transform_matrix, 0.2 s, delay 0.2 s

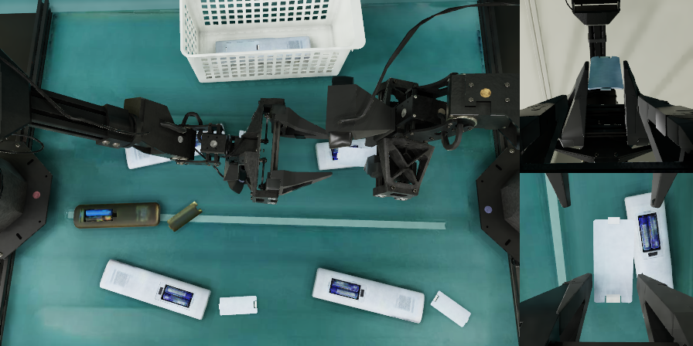R 41 -151 164, 3 24 -97, 100 -8 1, 27. L 45 -84 152, -6 -100 -1, 100 -6 0, 48. Camera -164 3 809, 26 0 -96, 1 -100 0
right matrix: 0.071 0.997 0.025 0.041 0.967 -0.075 0.244 -0.151 0.245 0.007 -0.969 0.164; gripper: 0.027
left matrix: 0.002 0.998 -0.065 0.045 0.005 -0.065 -0.998 -0.084 -1.000 0.002 -0.005 0.152; gripper: 0.048

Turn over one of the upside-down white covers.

right matrix: 0.070 0.997 0.023 0.041 0.965 -0.073 0.252 -0.150 0.253 0.005 -0.968 0.166; gripper: 0.021
left matrix: 0.005 0.998 -0.064 0.046 0.003 -0.064 -0.998 -0.088 -1.000 0.005 -0.003 0.152; gripper: 0.040
